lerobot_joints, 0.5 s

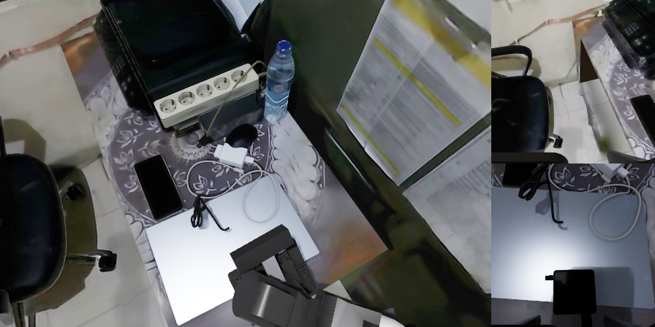R joints 55 65 43 -41 21 34, 166 -130 82, 54 16 -83, 28 -96 0, 74. L joints 1 71 73 -41 0 0, 338 311 240, 78 2 -63, 2 -100 -1, 74. Camera 143 -79 699, 41 -9 -91, -22 -98 0
{"right_j1.pos": 55.5, "right_j2.pos": 65.1, "right_j3.pos": 43.4, "right_j4.pos": -40.6, "right_j5.pos": 20.5, "right_j6.pos": 33.8, "right_grip.pos": 100, "left_j1.pos": 1.0, "left_j2.pos": 70.8, "left_j3.pos": 73.0, "left_j4.pos": -41.0, "left_j5.pos": -0.3, "left_j6.pos": 0.3, "left_grip.pos": 100}

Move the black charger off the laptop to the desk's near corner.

{"right_j1.pos": 53.0, "right_j2.pos": 68.1, "right_j3.pos": 39.0, "right_j4.pos": -33.0, "right_j5.pos": 19.4, "right_j6.pos": 31.4, "right_grip.pos": 99, "left_j1.pos": 1.0, "left_j2.pos": 70.8, "left_j3.pos": 73.0, "left_j4.pos": -41.0, "left_j5.pos": -0.3, "left_j6.pos": 0.3, "left_grip.pos": 100}
